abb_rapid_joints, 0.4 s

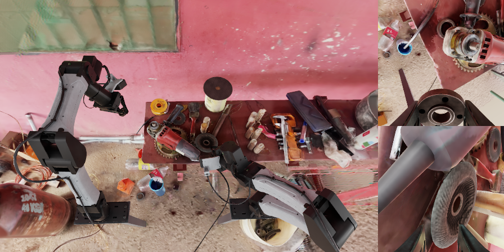R joints 38 60 16 0 4 -74, 229 -147 57, 62 39 -68, 68 18 71, 30. L joints -3 110 111 -90 25 16, 355 224 201, -1 -42 -91, -32 -86 40, 38. Camera -90 -17 914, 46 -3 -89, -3 -100 2
T_ROB_R: MoveAbsJ [37.9,59.6,16.3,-0.1,4.1,-73.8], vmax, fine, tool0;
T_ROB_R: g_MoveTo 29.6;
T_ROB_L: MoveAbsJ [-2.5,109.9,110.5,-89.6,24.8,16.1], vmax, fine, tool0;
T_ROB_L: g_MoveTo 38.5;

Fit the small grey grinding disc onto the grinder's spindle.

T_ROB_R: MoveAbsJ [36.6,69.1,16.5,8.4,3.6,-75.5], vmax, fine, tool0;
T_ROB_R: g_MoveTo 30.2;
T_ROB_L: g_MoveTo 0.0;
